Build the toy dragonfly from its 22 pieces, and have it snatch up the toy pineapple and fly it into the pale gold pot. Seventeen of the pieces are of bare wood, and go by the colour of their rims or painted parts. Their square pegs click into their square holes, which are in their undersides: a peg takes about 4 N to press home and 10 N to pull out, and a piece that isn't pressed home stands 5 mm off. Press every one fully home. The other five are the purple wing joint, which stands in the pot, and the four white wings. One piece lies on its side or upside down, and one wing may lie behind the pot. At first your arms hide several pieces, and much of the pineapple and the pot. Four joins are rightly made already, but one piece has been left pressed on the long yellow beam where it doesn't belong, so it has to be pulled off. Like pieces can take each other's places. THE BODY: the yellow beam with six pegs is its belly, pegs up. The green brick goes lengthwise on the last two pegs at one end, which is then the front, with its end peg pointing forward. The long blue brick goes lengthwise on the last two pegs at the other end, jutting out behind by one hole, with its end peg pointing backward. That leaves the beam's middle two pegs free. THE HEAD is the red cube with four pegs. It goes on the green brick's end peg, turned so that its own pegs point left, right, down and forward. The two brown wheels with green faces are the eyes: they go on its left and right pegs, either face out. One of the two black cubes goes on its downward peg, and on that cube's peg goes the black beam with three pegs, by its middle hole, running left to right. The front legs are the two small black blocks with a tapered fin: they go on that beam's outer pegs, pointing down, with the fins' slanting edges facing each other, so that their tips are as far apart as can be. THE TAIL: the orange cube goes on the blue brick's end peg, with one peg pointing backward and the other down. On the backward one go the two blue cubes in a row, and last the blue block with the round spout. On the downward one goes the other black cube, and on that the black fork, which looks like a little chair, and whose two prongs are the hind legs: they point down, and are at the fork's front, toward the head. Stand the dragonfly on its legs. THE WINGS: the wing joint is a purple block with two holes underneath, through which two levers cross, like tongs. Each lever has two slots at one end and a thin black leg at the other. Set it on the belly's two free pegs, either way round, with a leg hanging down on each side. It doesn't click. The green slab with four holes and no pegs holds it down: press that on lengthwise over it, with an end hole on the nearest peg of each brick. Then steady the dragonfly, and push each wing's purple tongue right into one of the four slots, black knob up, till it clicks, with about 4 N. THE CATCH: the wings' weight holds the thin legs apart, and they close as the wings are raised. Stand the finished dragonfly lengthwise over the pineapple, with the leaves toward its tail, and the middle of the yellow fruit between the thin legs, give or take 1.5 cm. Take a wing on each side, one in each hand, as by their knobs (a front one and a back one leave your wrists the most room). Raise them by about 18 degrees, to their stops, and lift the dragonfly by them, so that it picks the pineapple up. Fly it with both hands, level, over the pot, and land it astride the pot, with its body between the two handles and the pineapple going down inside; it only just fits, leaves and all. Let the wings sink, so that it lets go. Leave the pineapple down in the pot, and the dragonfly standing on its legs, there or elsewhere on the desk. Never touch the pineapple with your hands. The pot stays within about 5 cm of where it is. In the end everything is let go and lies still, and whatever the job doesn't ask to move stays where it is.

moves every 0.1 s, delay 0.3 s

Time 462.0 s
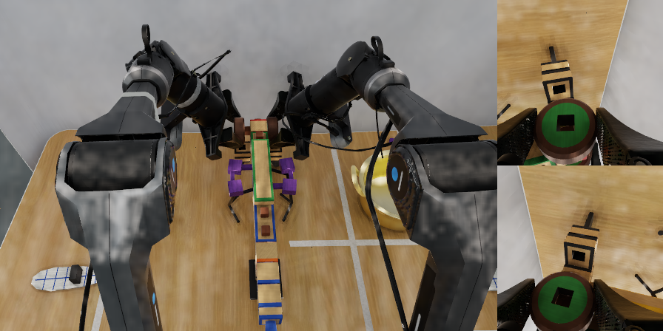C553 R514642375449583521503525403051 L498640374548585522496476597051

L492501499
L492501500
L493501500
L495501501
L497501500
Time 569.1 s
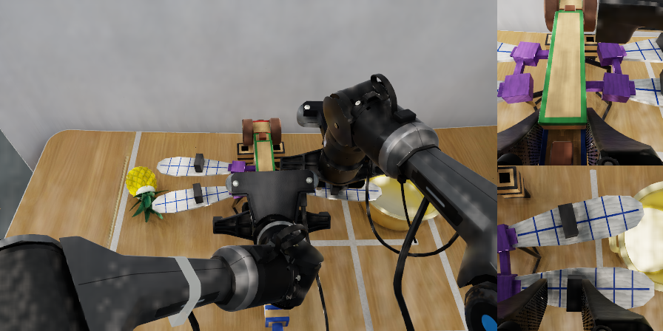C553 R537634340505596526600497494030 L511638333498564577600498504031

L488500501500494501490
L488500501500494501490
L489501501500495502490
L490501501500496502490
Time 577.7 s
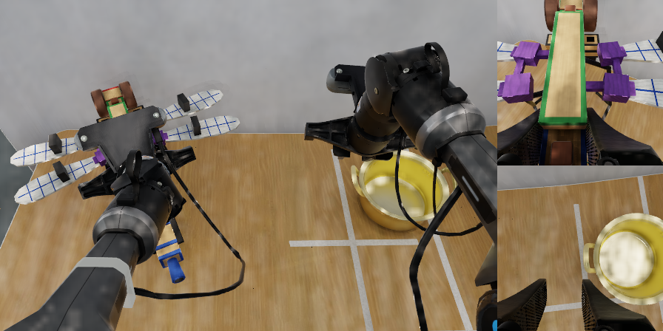C553 R544622346503593535599501489031 L457629348469563572591498541031

L493518495497497502490
L492516494497497502490
L490514494497496503490
L490512494497496503490
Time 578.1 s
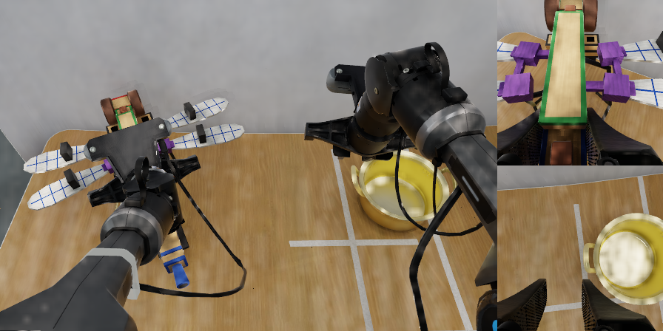C553 R544622346503593535599501489031 L458634348472563572592496539031

L489510493497495503490
L489509493497495503490
L488508493497495503490
L488508493497495504490
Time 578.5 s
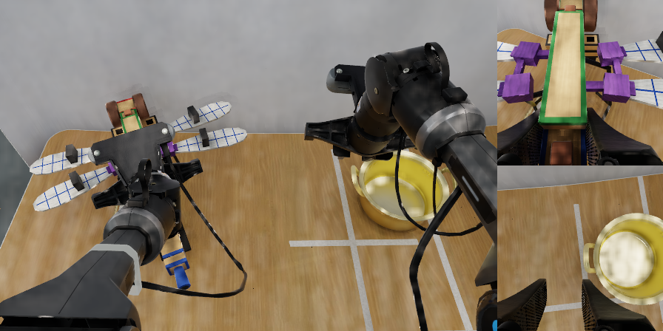C553 R544622346503593535599501489031 L459637349473563573592496538031

L488507493497495504490
L488507493497495504490
L489505494497496503490
L491504495498496503490
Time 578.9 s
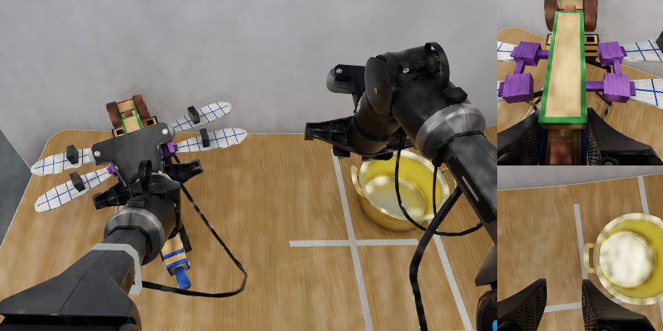C553 R544622346503593535599501489031 L459637349473563572592495538031

L494503496499498502490
L497502497
L499502498
hold
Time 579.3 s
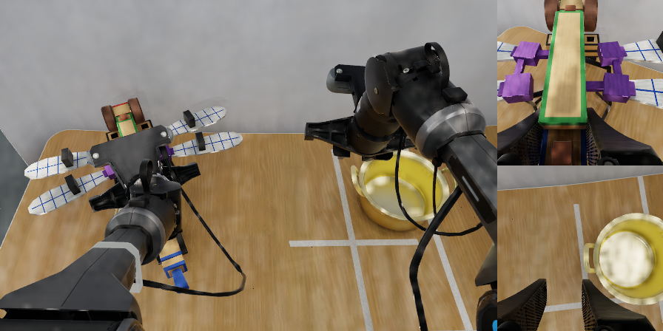C553 R544622346503593535599501489031 L457638348469564571591499541031

hold
hold
hold
hold
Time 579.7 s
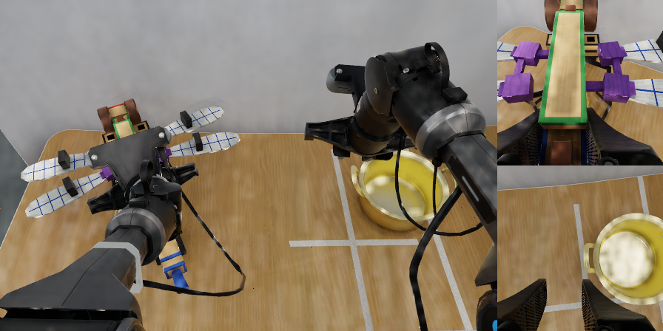C553 R544622346503593535599501489031 L456638347468564570591499542031

L500501500
hold
L500501500499500500520
L501501500500500500520
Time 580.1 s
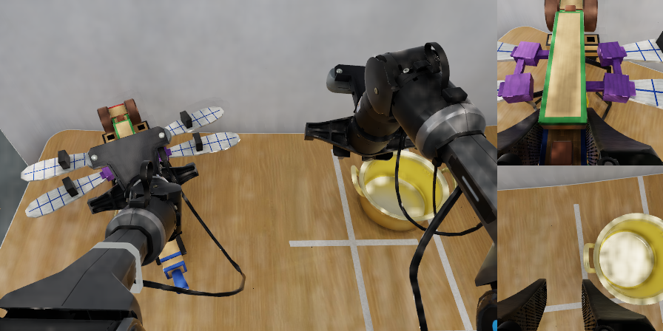C553 R544622346503593535599501489031 L456638347468563570591499542031

L501501500500500499513
hold
L502501500
L503501500
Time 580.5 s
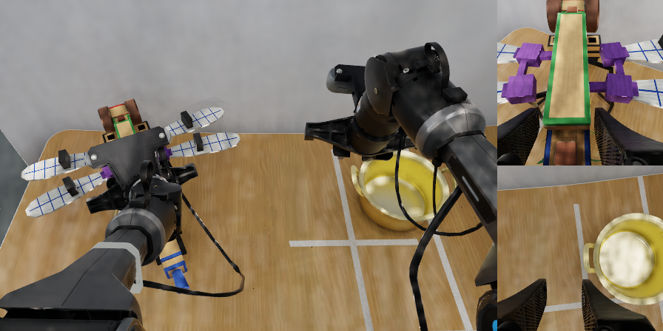C553 R544622346503593535599501489031 L456638347467563570591501542049

L503498499
L503495498
L504487495
L506480492501500501500
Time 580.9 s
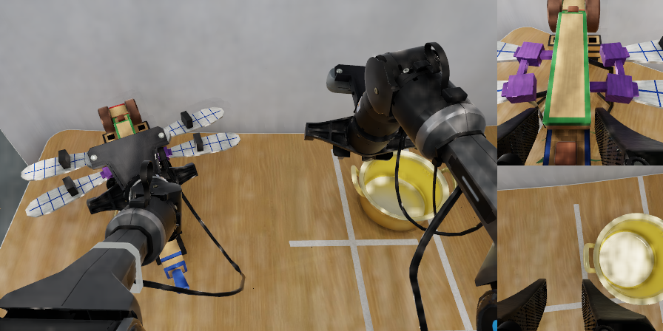C553 R544622346503593535599501489031 L456638347468563570591500542049

R496502506503500498500 L504477489500499501500
R493504512505501495500 L500477487498498500500
R480505524512500493506 L493480490495498499488
R470505532517499491506 L488483493493498499488
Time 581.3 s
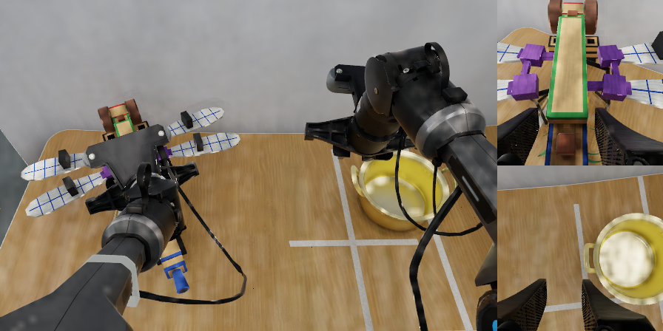C553 R544622347503593536599501489031 L457634345468564570591499542049

R450504536523494493500 L482485500492499498494
R435502537526490496500 L478485505493500497500
R422500528525485501500 L477481511496502497500
R416499518522483504500 L477480515498504497500
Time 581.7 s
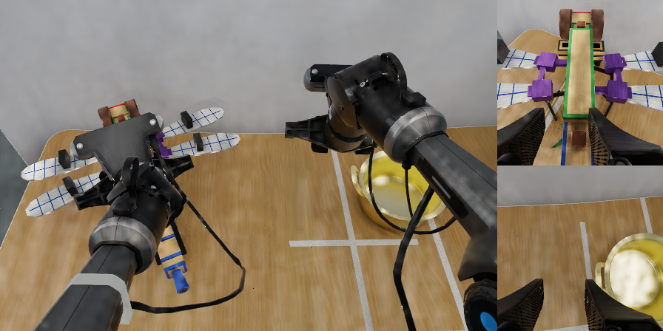C553 R537624354509588547599494491037 L455628342467567566590501545038

R415500505518481506500 L476479517501506498500
R415502495514480508500 L476479518503507498500
R425503488510481508500 L476487515503508499500
R435504484507483507500 L475495512502508499500
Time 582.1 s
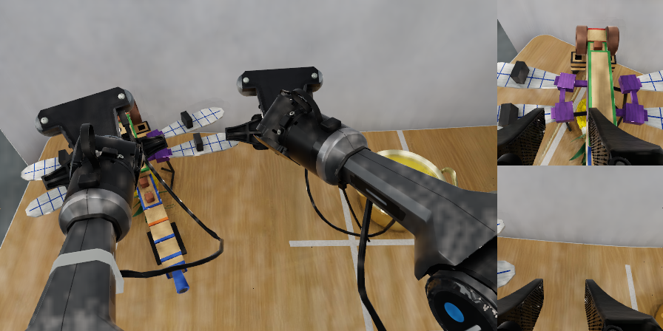C553 R512625363500572569600495506037 L446621346469571564590500544038

R454502486505488505500 L475511506500508499500
R470502489503491503500 L476522501499508498500
R485500494502495502500 L475526497500506498500
R494500497 L473527495502505498500
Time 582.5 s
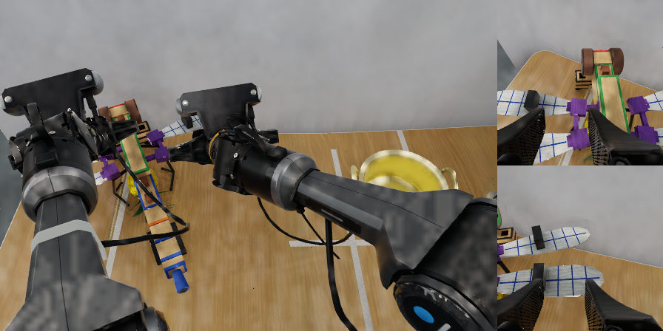C553 R488627359479564574597502526037 L438617350476569568593497537038

R498500499 L475522494503503499500
L477517495503502500500
L485512496
L491509497501500500500
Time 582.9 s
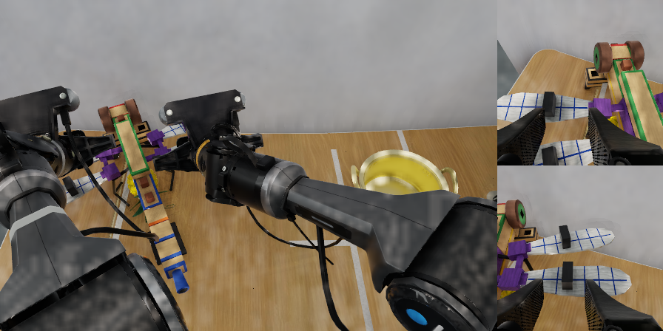C553 R482628358473562574595504532037 L429623349481569570595495530038

L497507498
L499506499
L499505499
L499506499
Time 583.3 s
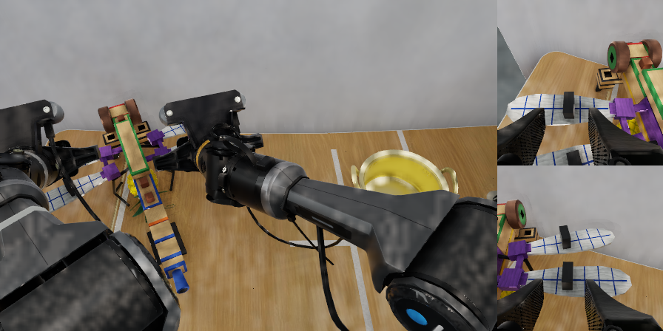C553 R482628358473561574595504532037 L424626348481566573596495529038

L500506499
L500506499
L500505499
L499502500
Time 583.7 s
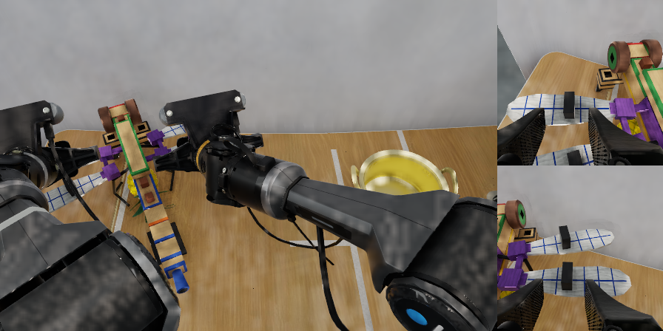C553 R482628358473561574595503532037 L424626348481566573596495529038

hold
hold
hold
hold
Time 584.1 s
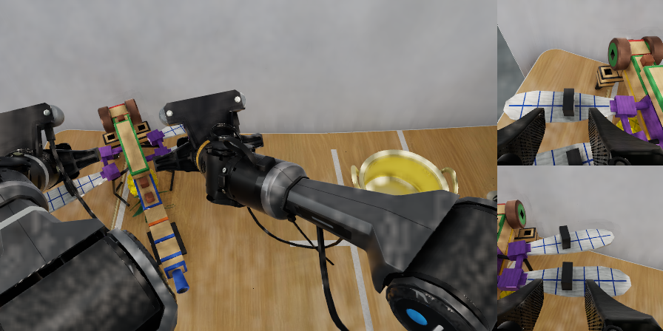C553 R482628358473561574595503532037 L424627348482567572595494529038

R499502504499501500495 L499503505500501501493
R498505508499501501495 L498506509500501501493
R496510514 L496510515
R494512518 L495511519
R493511520 L495511520
R493509519 L495510519
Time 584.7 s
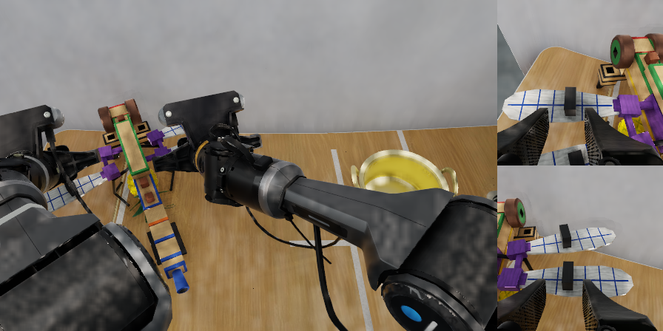C553 R482629358473562574595503532033 L423629349482567572595494530032

R495506516 L497507515
R496504513 L498503512
R498501509 L499500508
R499499507 L499498506
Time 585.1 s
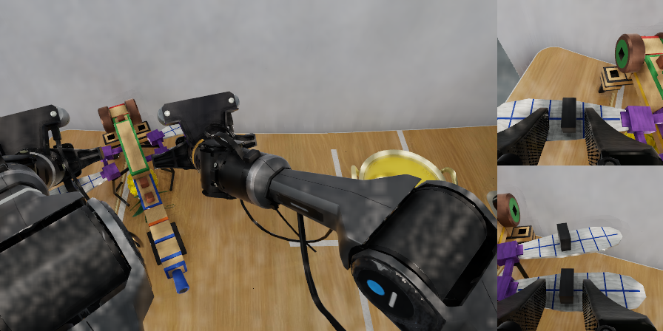C553 R480634363473562573595504532032 L422634354482568571595494530032

R500497505 L500497504
R500497505 L500497504
R500497504 L501497503
R500497504 L501497503
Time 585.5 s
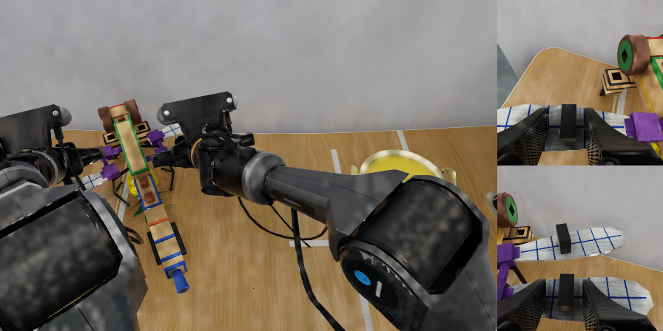C553 R479635365473562573595504532032 L421636355482567572595494530032

R500497503500500501467 L500497503501501501468
R500498502500500500467 L500498502501500501468
R500500501500500500483 L500499501501500501483
R500500500500500500489 L500499500501500500489
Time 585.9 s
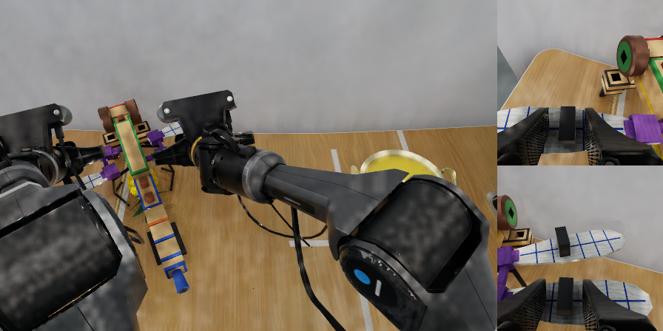C553 R479635366473562574595504531025 L421635356482567572595495529024

R500500500500500501489 L500500499500499499490
R500500500500500500489 L500500499500499499490
hold
hold
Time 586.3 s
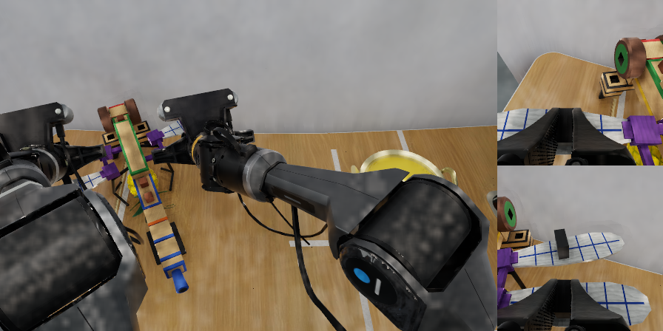C553 R479635366473562574595504532012 L421635357481566573596496528011

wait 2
R500498500501500498490 L500497500499500502490
R500496500502500496490 L501495501499500504490
R500492499503501492490 L500490501497500508490
R499489499505501490490 L500486501496501512490
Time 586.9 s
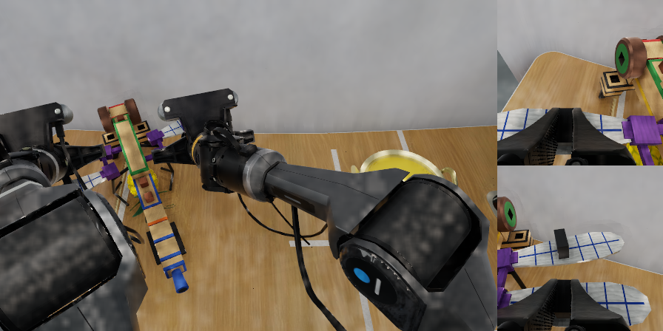C553 R479635366473562574595505531012 L421635356481567572596495529011

R499486498505501488490 L501483502495501514490
R499485498506501488490 L501481503496502515490
R498485498506500487490 L502480503496502514490
R497486497506501488490 L502480503496502514490
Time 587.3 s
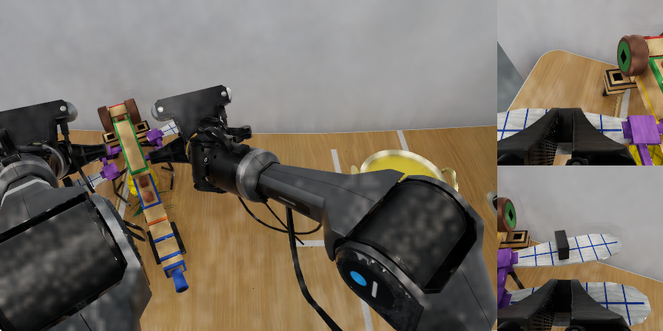C553 R479633366477561576595497532012 L422634356476568569595502530011

R497487498506500488490 L503482503496501513490
R497487497505500489490 L504483503496502512490
R497489498504500491490 L503485503497502510490
R498490498504500492490 L503487502498502509490
